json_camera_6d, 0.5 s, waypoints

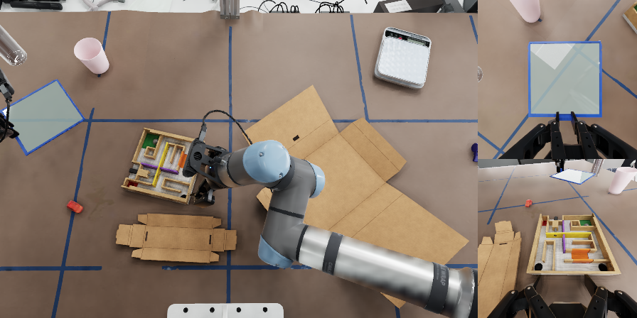R -109 55 812, -54 18 83, 23 -91 34, 88. L -584 -75 786, -1 35 94, 61 74 -27, 28. Camera 792, 1 -35 -94
{"right": {"position": [-0.109, 0.055, 0.812], "rotation": [-0.814, -0.368, -0.449, 0.225, -0.913, 0.340], "gripper": 0.088}, "left": {"position": [-0.584, -0.075, 0.786], "rotation": [0.790, -0.573, 0.220, 0.613, 0.743, -0.269], "gripper": 0.028}}

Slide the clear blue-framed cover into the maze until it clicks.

{"right": {"position": [-0.109, 0.055, 0.812], "rotation": [-0.814, -0.368, -0.449, 0.226, -0.913, 0.340], "gripper": 0.088}, "left": {"position": [-0.465, -0.062, 0.780], "rotation": [0.995, 0.099, -0.025, -0.101, 0.933, -0.346], "gripper": 0.000}}
